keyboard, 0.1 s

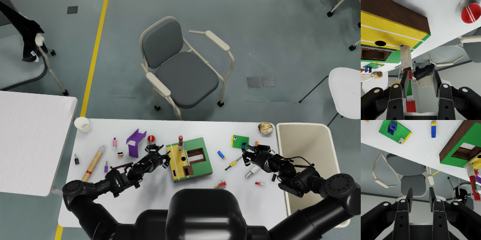R 301 1111 348, -35 72 60, -86 1 -51, 30. L -80 1214 376, 42 66 62, -74 -15 66, 41. Camera 1372, 0 91 41, 100 0 0

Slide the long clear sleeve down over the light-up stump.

R> x1 L> a12 r6 s6 q2 j1
